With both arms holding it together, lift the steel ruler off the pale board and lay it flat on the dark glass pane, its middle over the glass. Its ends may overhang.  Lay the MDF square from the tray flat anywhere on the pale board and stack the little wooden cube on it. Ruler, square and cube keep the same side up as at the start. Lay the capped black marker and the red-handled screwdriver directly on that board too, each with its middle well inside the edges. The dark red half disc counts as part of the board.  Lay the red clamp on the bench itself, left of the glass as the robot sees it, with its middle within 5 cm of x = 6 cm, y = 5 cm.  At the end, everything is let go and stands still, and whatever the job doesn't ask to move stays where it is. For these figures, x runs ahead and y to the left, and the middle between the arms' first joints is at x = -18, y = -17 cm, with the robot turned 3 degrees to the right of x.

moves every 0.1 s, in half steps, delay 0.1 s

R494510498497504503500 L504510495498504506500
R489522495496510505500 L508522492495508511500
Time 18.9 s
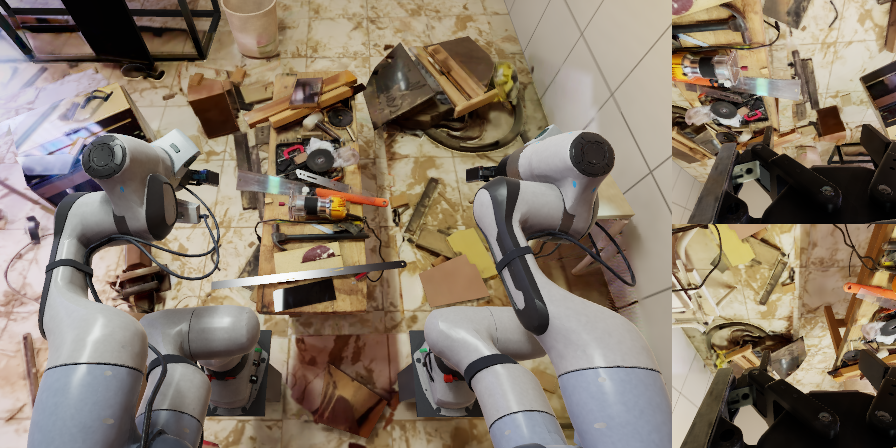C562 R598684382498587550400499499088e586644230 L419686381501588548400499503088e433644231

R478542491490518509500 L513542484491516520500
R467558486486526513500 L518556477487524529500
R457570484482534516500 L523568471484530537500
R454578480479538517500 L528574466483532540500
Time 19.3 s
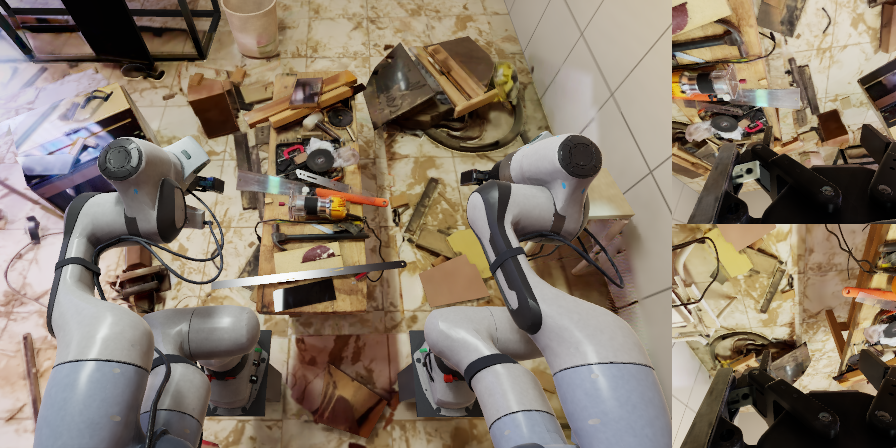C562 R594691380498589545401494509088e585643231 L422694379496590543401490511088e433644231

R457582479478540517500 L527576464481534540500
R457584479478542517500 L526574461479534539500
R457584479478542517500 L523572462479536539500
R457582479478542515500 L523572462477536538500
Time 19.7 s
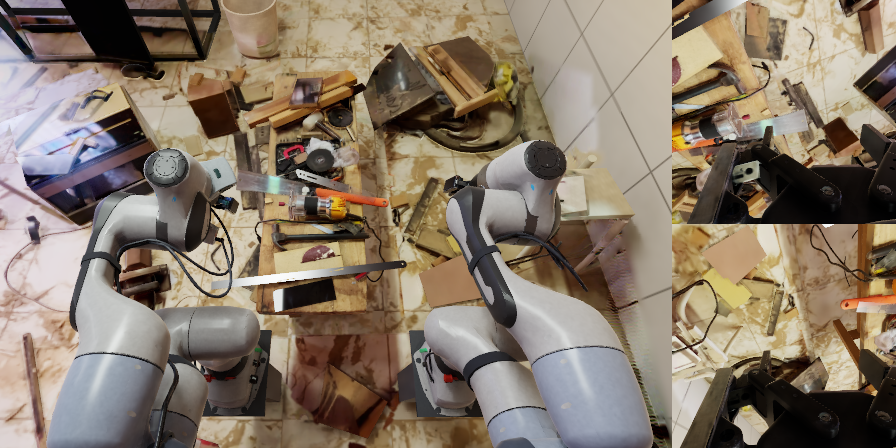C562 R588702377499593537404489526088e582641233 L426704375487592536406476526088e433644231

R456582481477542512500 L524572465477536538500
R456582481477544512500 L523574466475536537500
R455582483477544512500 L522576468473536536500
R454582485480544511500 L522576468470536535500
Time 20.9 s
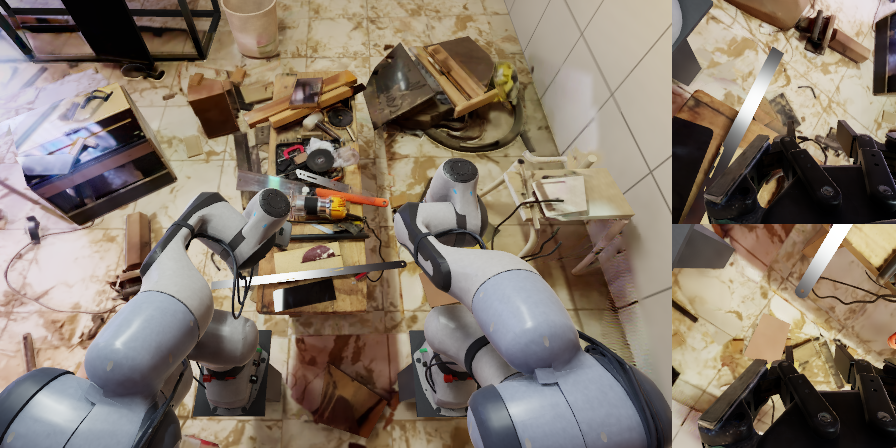C562 R569739367502600506440497580047e574627253 L436739359455589512449464578048e430629250

R450586489480546502500 L534574482460534526500
R447584492480546502500 L539576484459532524500
R446580494480544502500 L541576485457532523500
R447574497482540501500 L540572487461528520500
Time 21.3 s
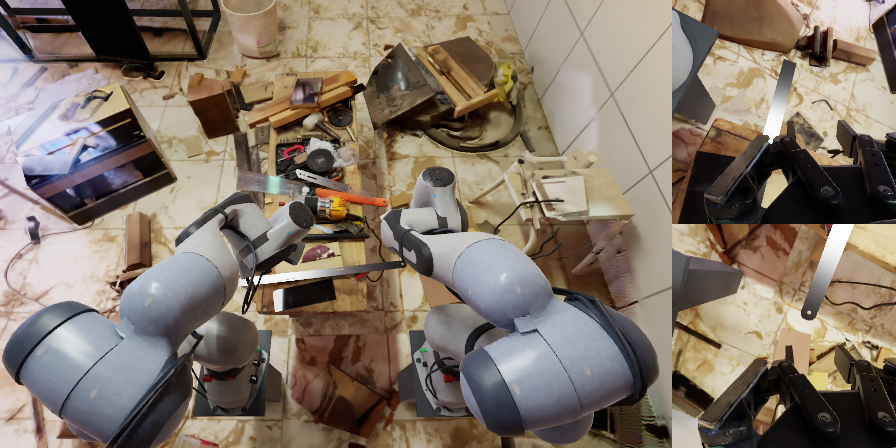C562 R563753363504600494461507592047e571621269 L440751353444582503468475592048e435620269

R454558500486534503500e487480606 L534560493467522516500
R460548502488528503500 L528550497473518512500
R466538503490524502500 L520540498477514512500
R473522506495518502500 L512524503485508509500
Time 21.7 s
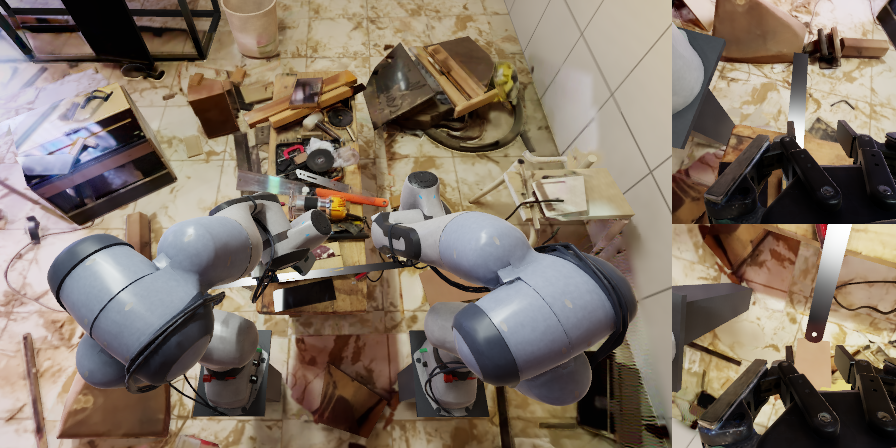C562 R559761362504599487473513595047e570618281 L444759351439579497479487597048e440617285

R474520504495516502500 L509518504487508510500
R476518505496516500500 L507514505490508509500
R479520504496516500500 L505514504492508509500
R482516505497512501500 L504510506492506508500
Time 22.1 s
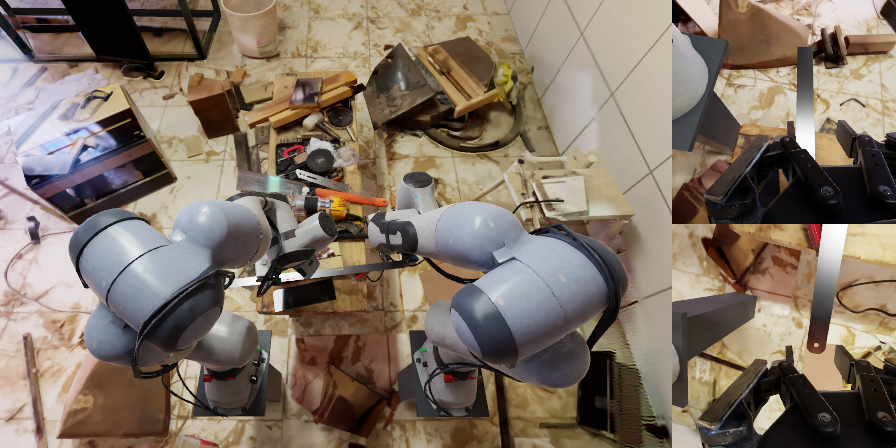C562 R556764361503599484480516597047e570618287 L446762350437578495483493598048e442617294

R484516506497510501500 L504512506492504508500
R486516507496510498500 L504512506492504509500
R485516504496510498500 L504514506492506509500
R485518504496510498500 L505516504492506509500
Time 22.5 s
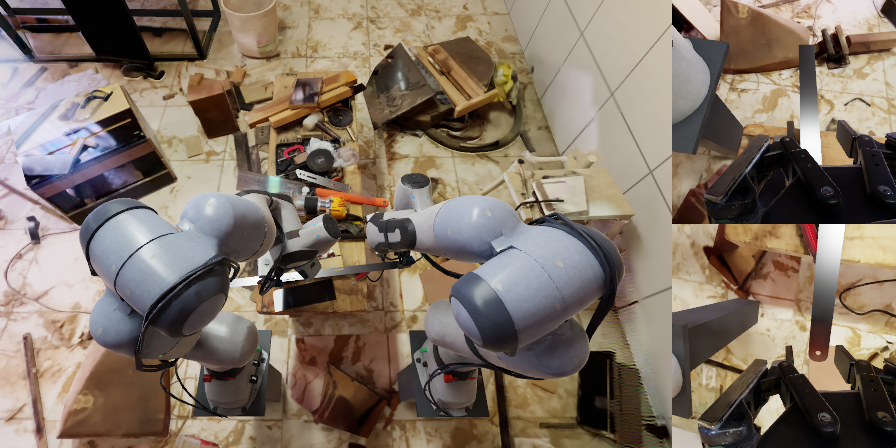C562 R554766361502598482486518597047e571617291 L446764349435576493486498599048e444617299

R491514507499508497500 L504512506492504508500
R494508508 L503508508495502507500
R498504510 L501502509
R500500511 L500498511
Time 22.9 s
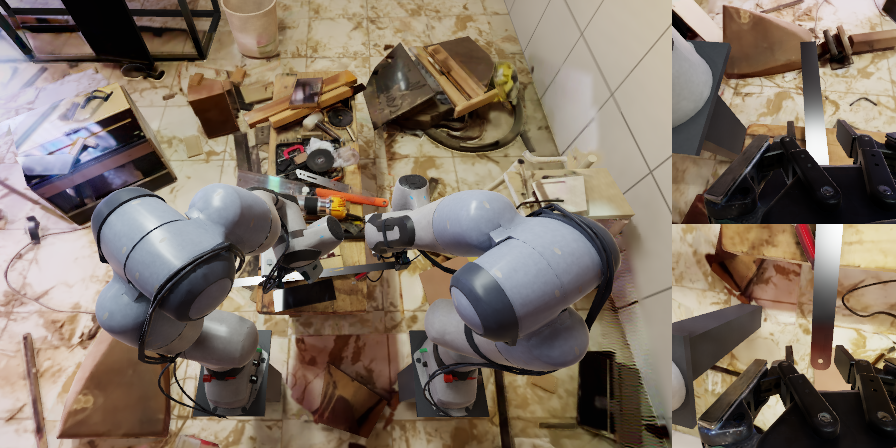C562 R553768360501598480488520597047e571617294 L447766348434575491488501599048e445618303

R502500512 L497496512
R502500510 L497496512
R501500509 L498498510
R500502504 L500500504
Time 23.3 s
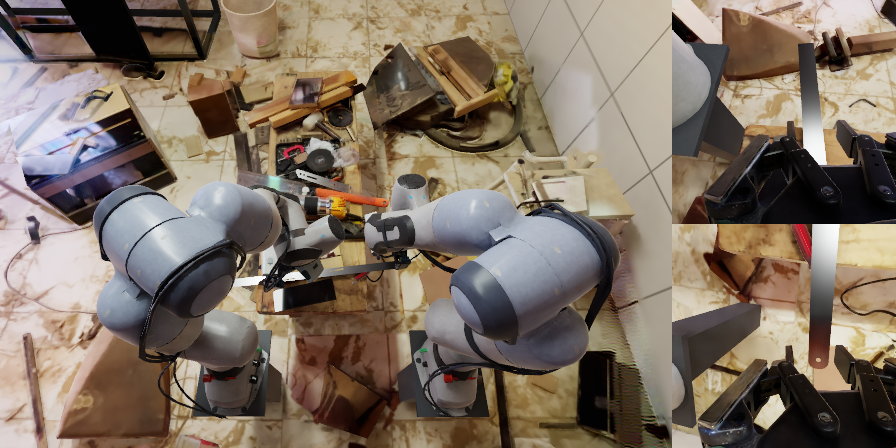C562 R553768361502598481489519598047e571617294 L447766349433574492488501599048e445618305

hold
hold
hold
hold
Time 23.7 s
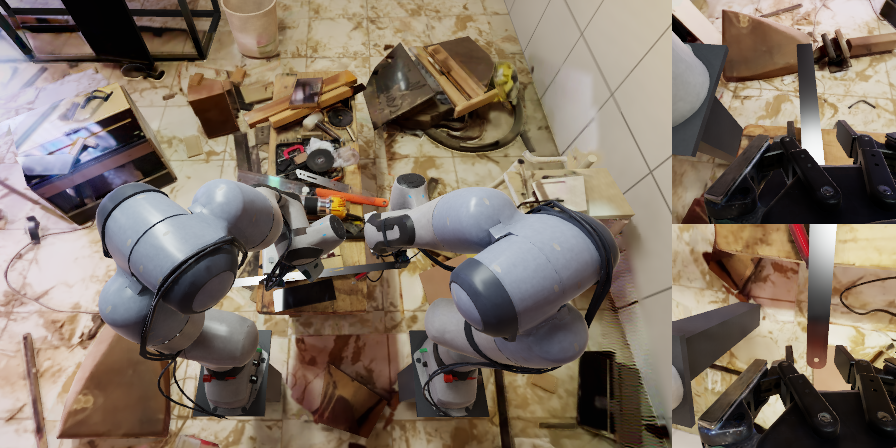C562 R553768361502598481489519598047e571617296 L447766349432573491488501599048e445618306

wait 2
R501514503 L499514502
R500528504 L498528504
R498540504 L499540502
R496544500 L504548502
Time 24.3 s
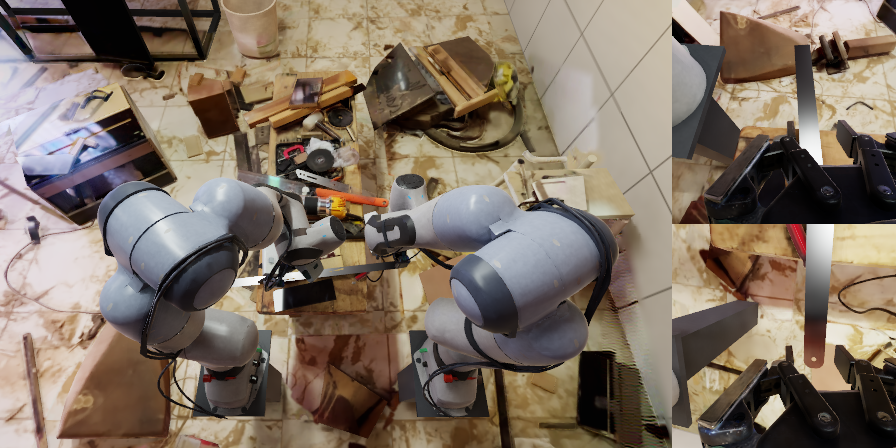C562 R553769362503598482489518598047e572617298 L446767350431572493489499599048e445619308

R495538496 L507544499
R495532496 L507540499
R496526498 L506536501
R498520499 L504530502
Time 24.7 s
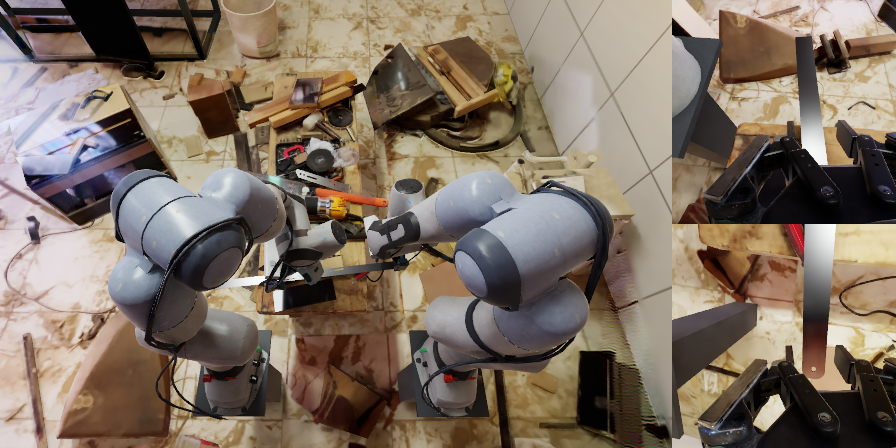C562 R553775362503598482489519598047e574618306 L446772350431572492489500599048e447621315

R498520499 L504528502
R499520497 L502528501
R499520497 L502528501
R499516497 L502524501
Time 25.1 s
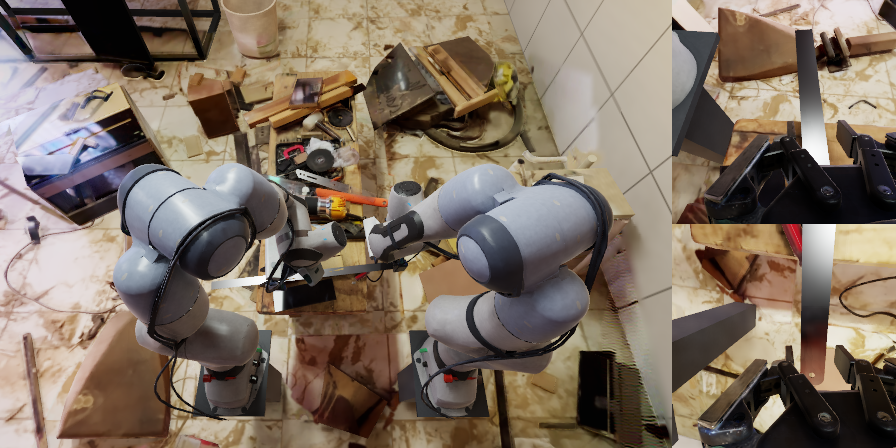C562 R553778362503598482489519598047e576619311 L446775350431572492489500599048e447622319

R501510498 L503520499
R503504499 L503514499
R504502500 L502512501
R504500500 L502510501
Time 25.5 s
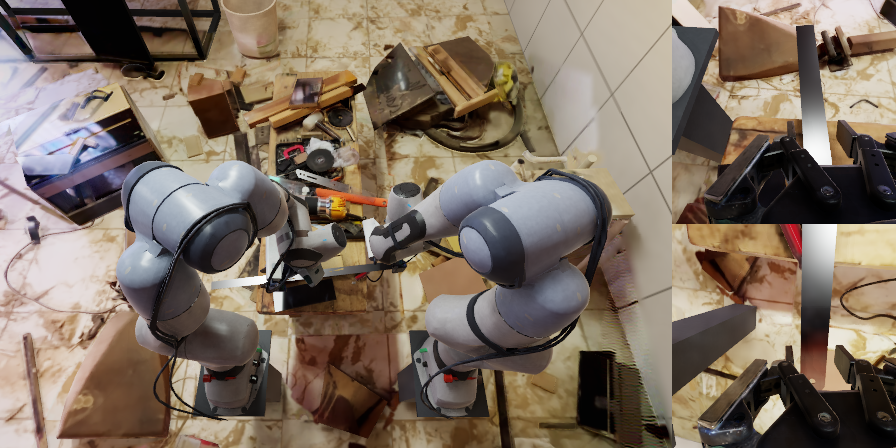C562 R552779362502598481489519598047e578619313 L446776350431572492489500599048e447623321

R505500498 L502508501
R505500498 L501508498
R505500498 L501506498
R505500498 L500502496
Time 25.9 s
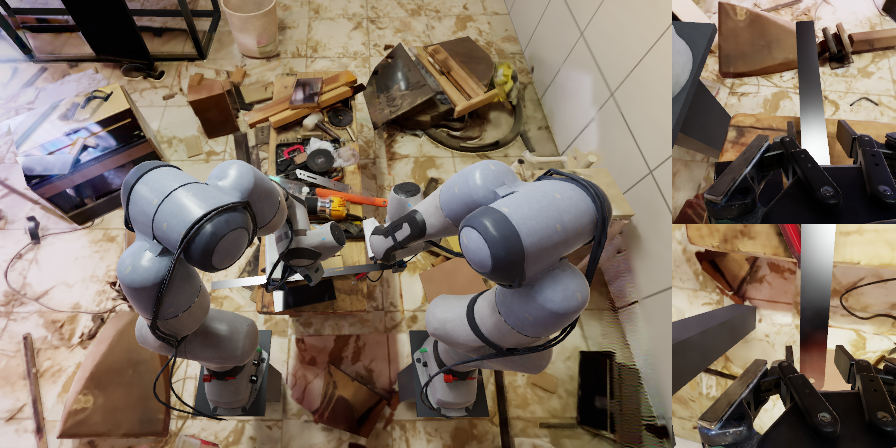C562 R552779363502598481489519598047e578619313 L447777350432573491488500599048e447623321

R503500497 L500500496
hold
hold
hold
hold
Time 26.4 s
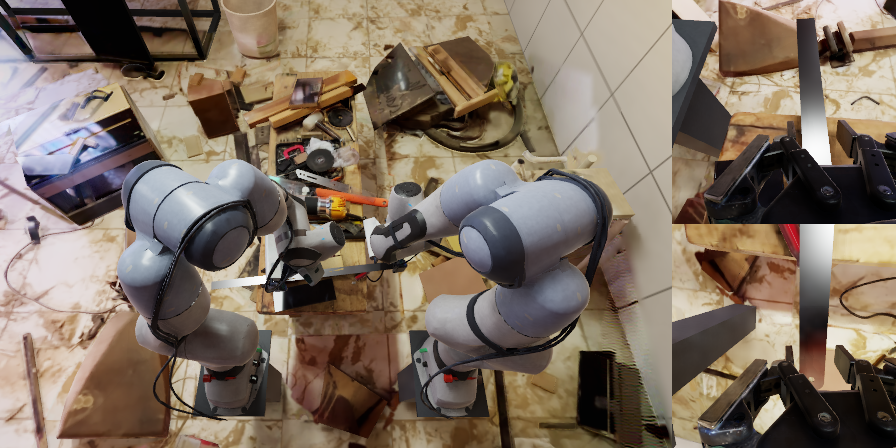C562 R553779363502598481490519598047e578619313 L447777350432573491488501599048e447623322

hold
L496498498
hold
hold
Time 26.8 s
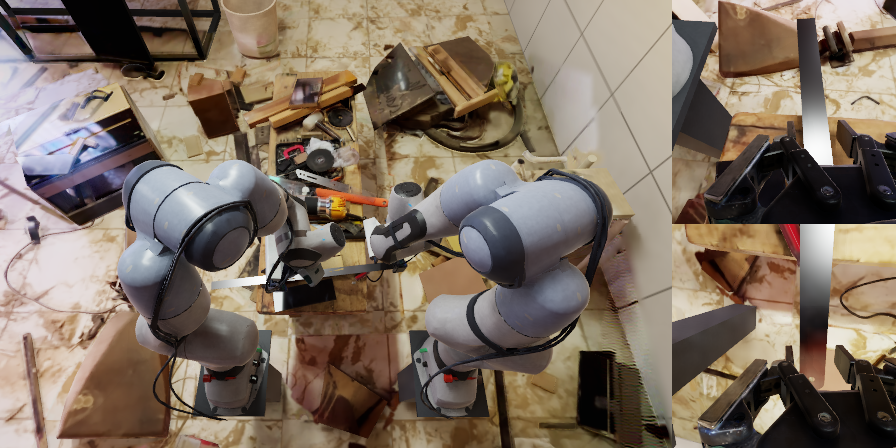C562 R553779362502598481490519598047e578619313 L447778350432573491488501599048e447623322

hold
hold
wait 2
R500500500500498500460 L499498502503500499460
R500500500500498500460 L499498502503500499460
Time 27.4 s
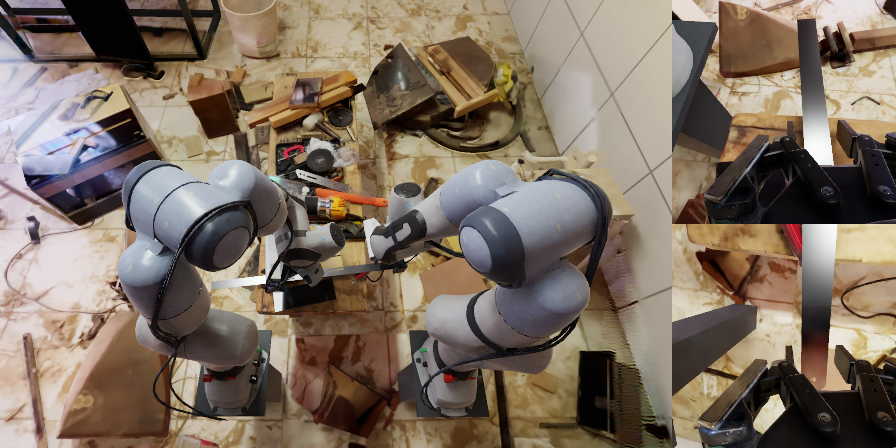C562 R553779362502598481489519598046e578619313 L447778350432573491488501599048e447623322

R502500501500498500460 L499496502502500501460
R502500501500500500472 L499496502502500501469
R502500501500500500474 L499496502502500501474
R502500501500500500474 L499496502502500501474
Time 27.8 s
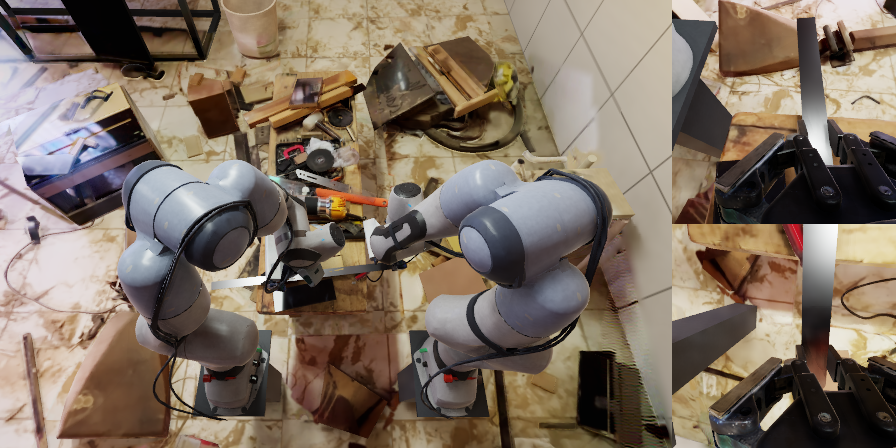C562 R553779362502598481489519598026e578619313 L447778350433573491488501599027e447623322

R502500501500500500474 L499496502502500501474
L497496501
L497496501
L497496501
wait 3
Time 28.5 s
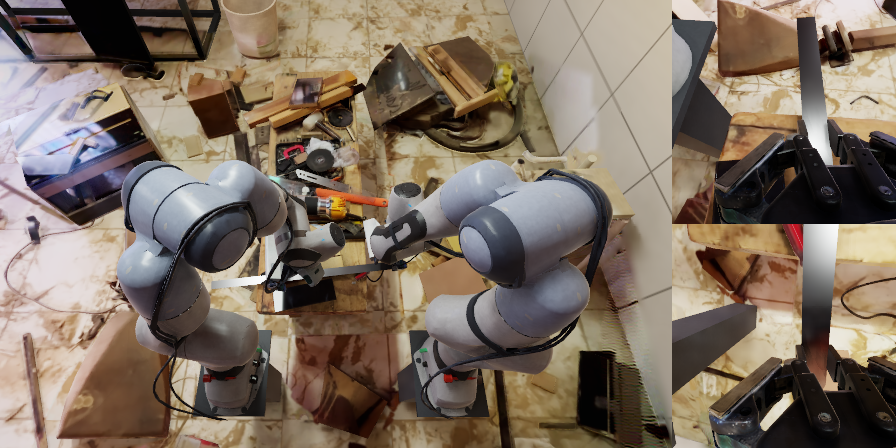C562 R553779362502598481489519598026e578619313 L447777350433573492488500599027e447623321

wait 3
R500482500 L499484497
R500466500 L499466497
R499444497 L498446495
R499426493 L497430492
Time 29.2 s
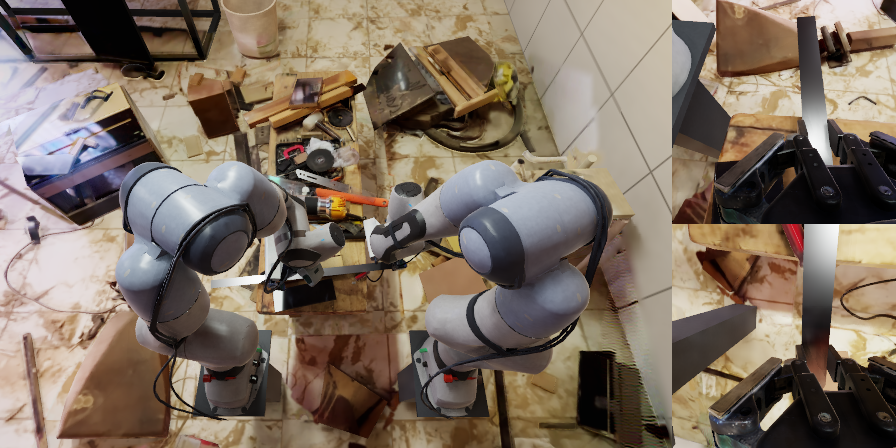C562 R553778362501598480488520597026e576619310 L447776350433574493488499599027e447622317

R488426471 L484430471
R476434448 L473438451
R467456425 L463460430498502499490
R463476408503504497490 L459478417
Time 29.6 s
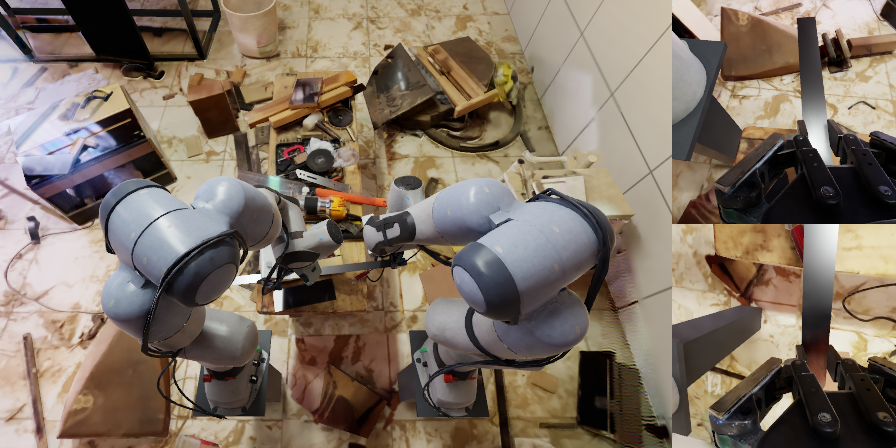C562 R549770358501598479488521597026e572618298 L443768346432573492487499599027e445618305

R475488422 L472490434
R481506429 L478508440497504497490
R484518436 L483520449495504496490
R491520450 L489522460494504498490
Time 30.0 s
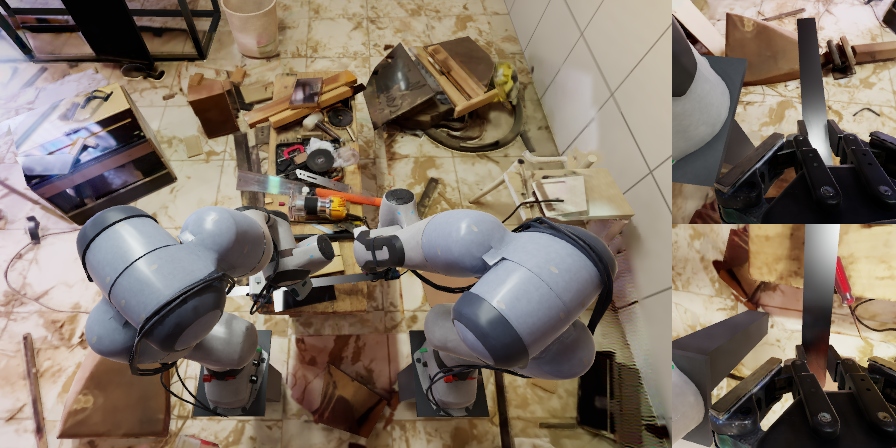C562 R544770349502598480488520597026e569618288 L438767337432573494488497599027e443617294

R495532465 L494532469494502498490
R500540476 L499536478
R502538481 L500532485493502501490
R501542483 L499538487490502502490
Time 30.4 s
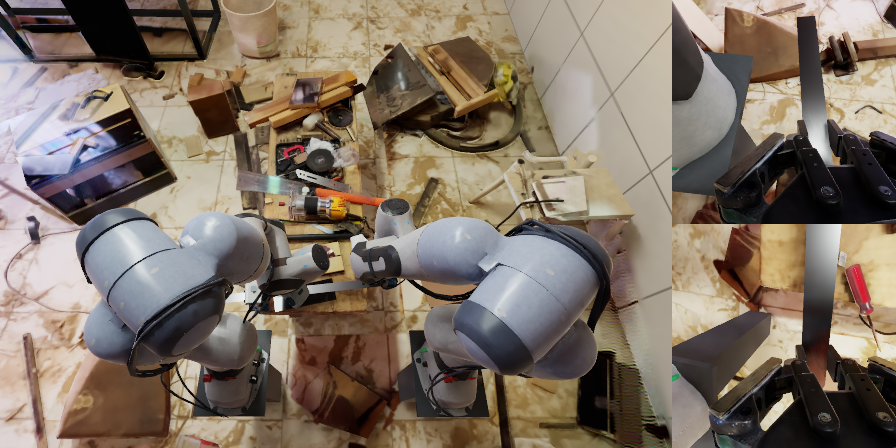C562 R543772345503598481488519597026e569618287 L437771334433574496489496599027e443617294

R502542486497506501490 L501542487490500502490
R505540489497506501490 L503544488488500502490
R507534490 L506538487488500502490
R508530492 L507534490488498502490
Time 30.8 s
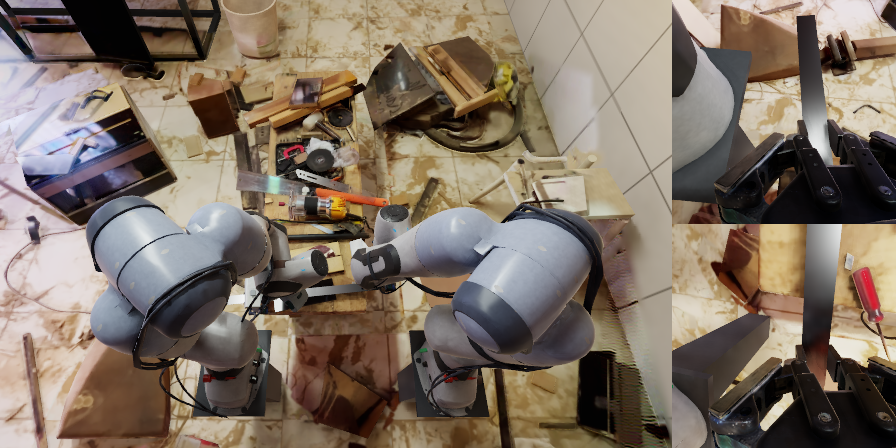C562 R542777344501598481488519597026e569618295 L436775333433574497490495599027e445618300

R509528495 L508532492488498502490
R508528497 L508532497488498502490
R508528497499506497490 L506534496488498502490
R507526494499506497490 L506532496488498502490
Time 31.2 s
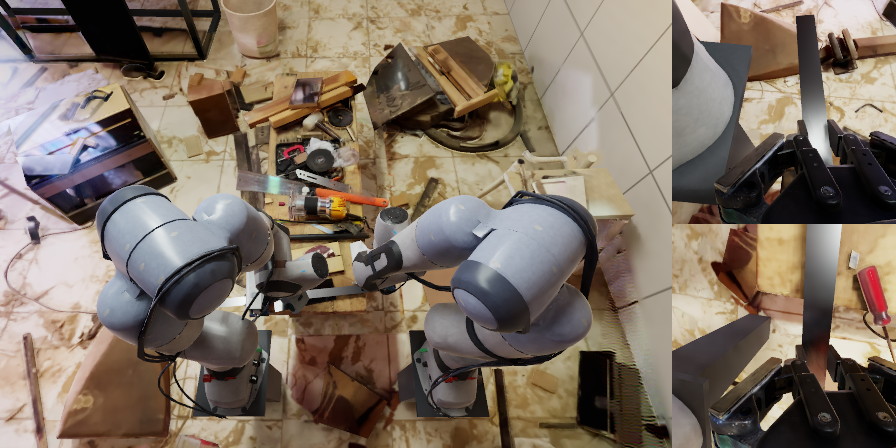C562 R543780344502598481488519597026e570618300 L436777333433574497490495599027e445618305

R505520493 L505528493488498502490
R504514495 L503522493488498502490
R503508497 L502518494488498502490
R504506500 L503516497488498502490
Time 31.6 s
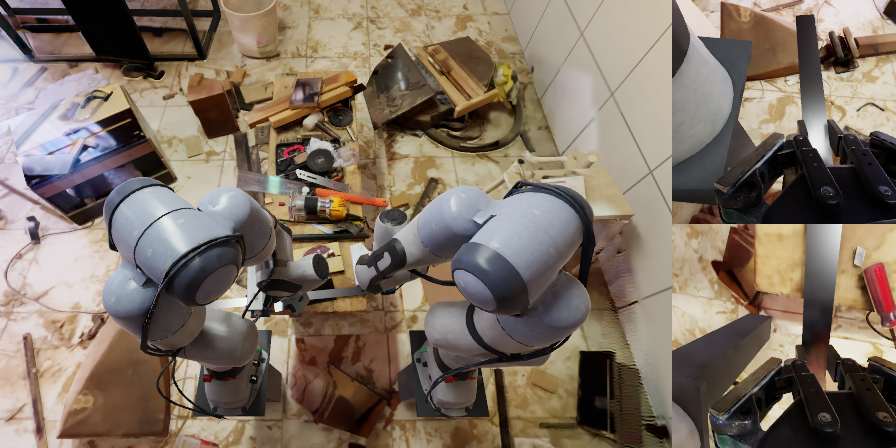C562 R543782343502598480488520597026e571618305 L437779332433574497490496599027e446619309

R504504500 L503514497489498500490
R503504499 L502514494490498502490
L501512492490496502490
L499510491490496502490
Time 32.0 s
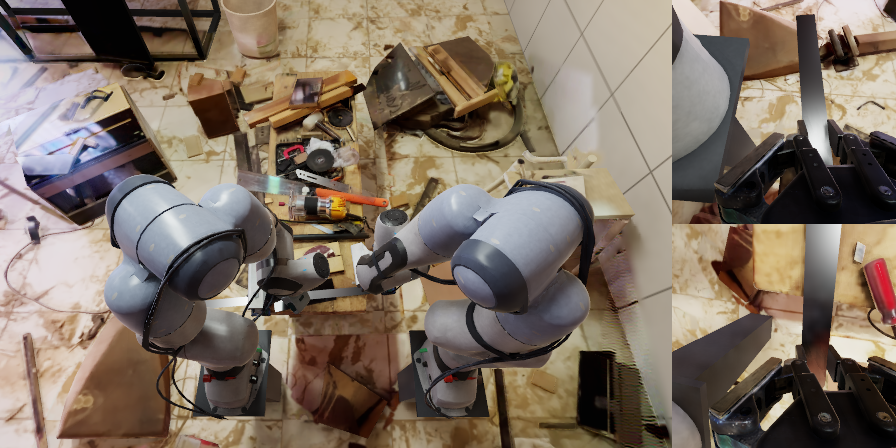C562 R543782343502598480489520597026e571619306 L437779333433574496491497600027e446620311

L499506491493498501490
L498504495
L500500496
L500500496
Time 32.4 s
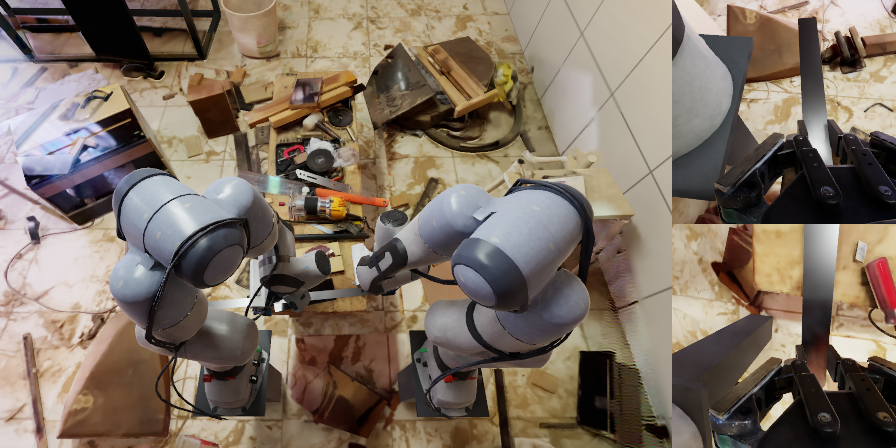C562 R543783343502598480490520597026e571619306 L437780333432573493489500599027e447621315

L500500496
L500500496
R499498502502500501521 L500500496499502497521
R499498502502500501521 L500500496499502497521
R499498502502500501521 L500498496499502497521
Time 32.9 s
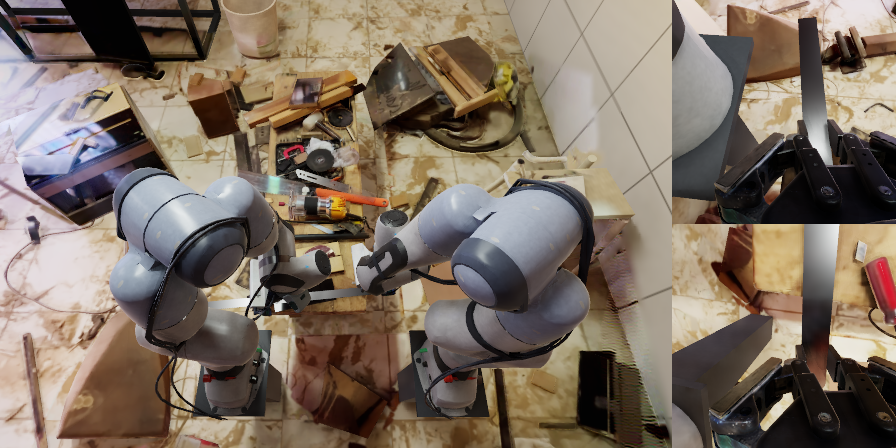C562 R543783343502598480490520598030e571619306 L437780333432573493489500599030e447621315

R499496502500500500513 L502498496499502497514
R496496500 L504496500
R495494502 L506496501
R495486502 L512476503
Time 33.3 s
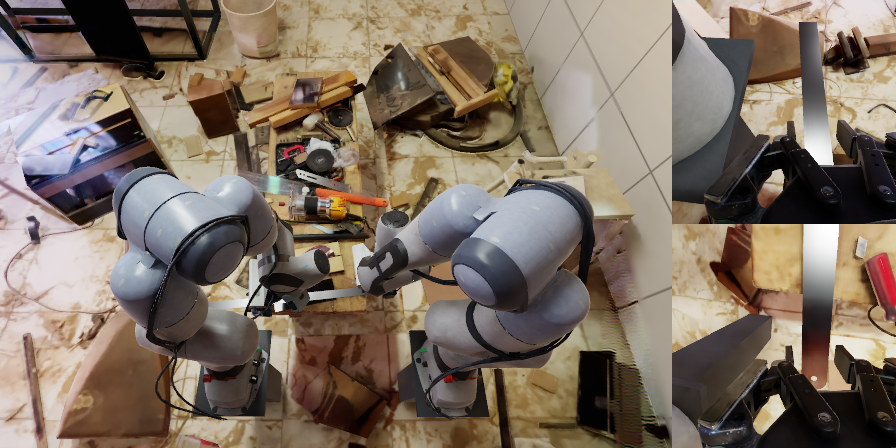C562 R544783343502598481491519598047e571619306 L436781332432573491489501599048e446621316

R495478502 L517458505
R495466502 L525434522506502496500
R495456502 L528412542510504498500
R496456505503494499500 L521412548512506498500
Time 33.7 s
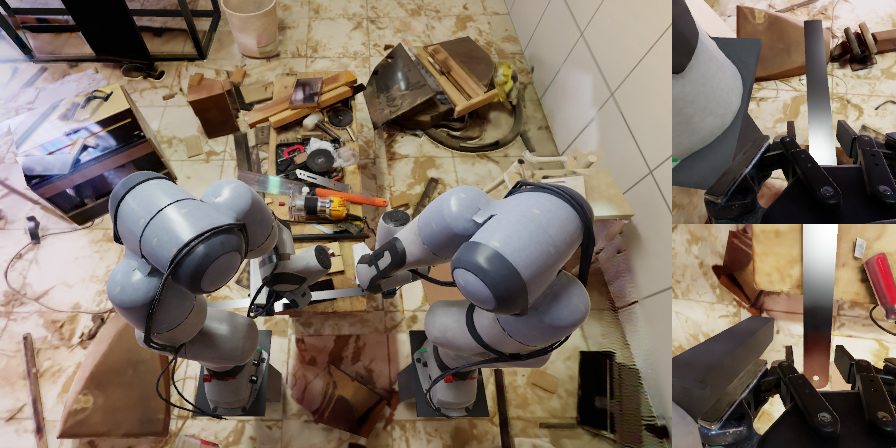C562 R544782342501598479493521598047e571618304 L439778332433574487487505599048e446620311

R497454507503494499500 L520416565512506498500
R497456507502494501500 L522424575511504496500
R496456505501494503500 L526428581507502494500
R495464502501494503500 L523446562504500495500
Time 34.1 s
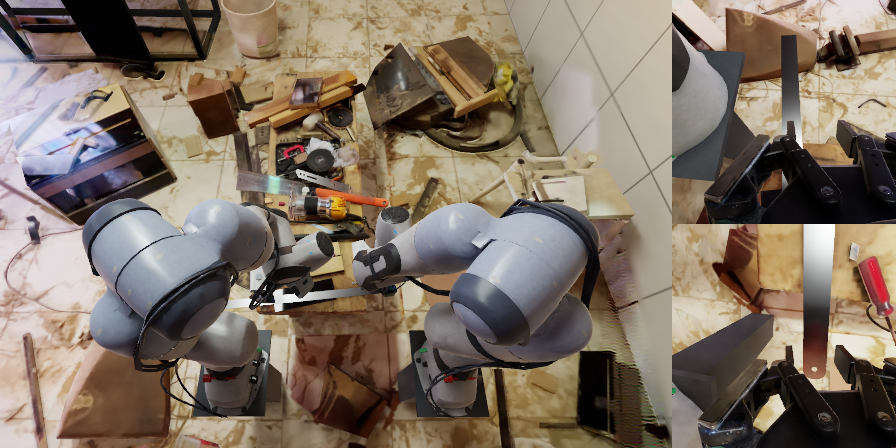C562 R544778343503598481492520598047e569618295 L441768340434575492490502600048e444617297

R490466502501494503500 L524446565503498493500
R486466503501492503500 L523446569503496493500
R484464502500492504500 L524440580504496491500
R484468502499492506500 L520448565503496493500
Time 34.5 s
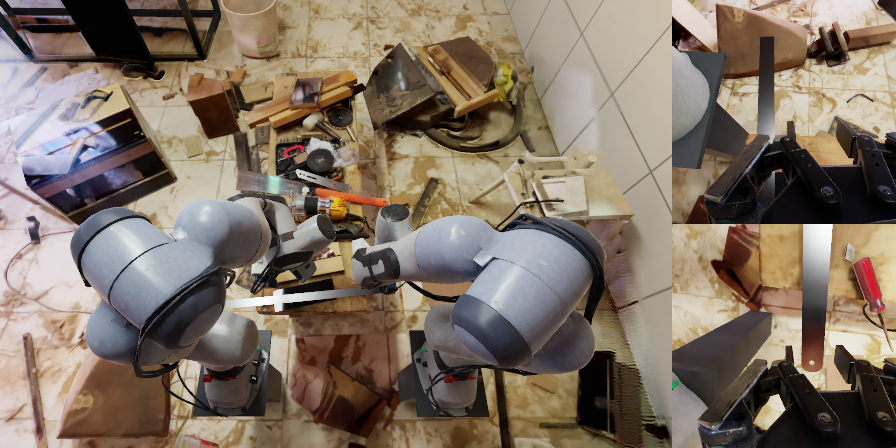C562 R544775344504598482491518598047e568618288 L444762350437577494491501600048e442617294

R481468505501490507500 L520450570506496492500
R477470508501488507500 L520450574506494492500
R475468509503486508500 L525448585507494488500
R476472505501488507500e495506456 L518454569506496492500
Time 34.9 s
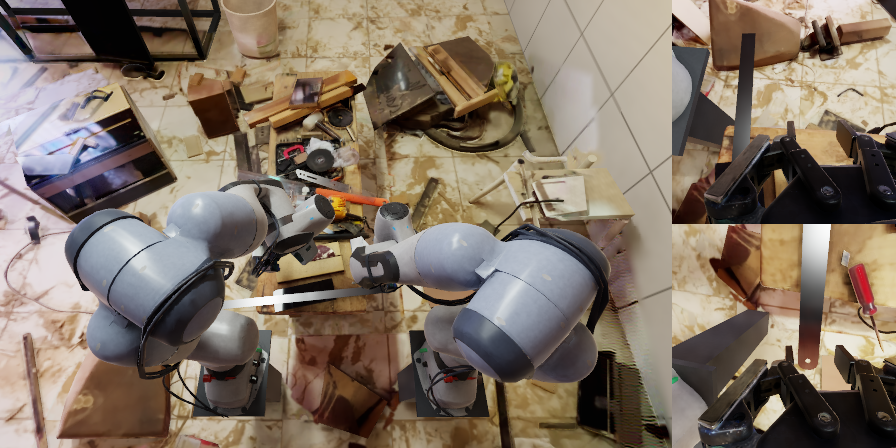C562 R543772345504599483487517598047e568618285 L446758360441580495490499599048e441617295

R474474504501488507500 L518458575508494491500
R473476506502486505500 L518464580509494489500
R472478510504484506500 L521464592511492485500
R475482507502486505500 L521472577510494487500
